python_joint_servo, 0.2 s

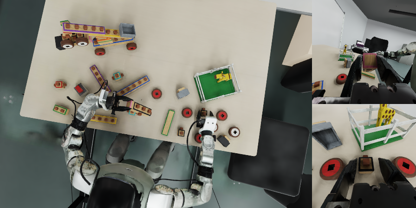R joints -11 -56 11 7 55 18 6, 349 -277 29, 86 13 -50, 15 -99 0, 51. L joints -32 46 -17 10 -69 11 -66, 292 63 190, 16 -94 29, -96 -8 27, 31. Camera 268 -50 935, 7 1 -100, 25 -97 0
right.servo_j([-0.197, -0.986, 0.190, 0.120, 0.953, 0.311, 0.106])
right.gripper.move(0.051)
left.servo_j([-0.559, 0.803, -0.300, 0.168, -1.206, 0.183, -1.148])
left.gripper.move(0.031)

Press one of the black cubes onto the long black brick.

right.servo_j([-0.210, -0.974, 0.202, 0.131, 0.946, 0.312, 0.113])
right.gripper.move(0.052)
left.gripper.move(0.000)
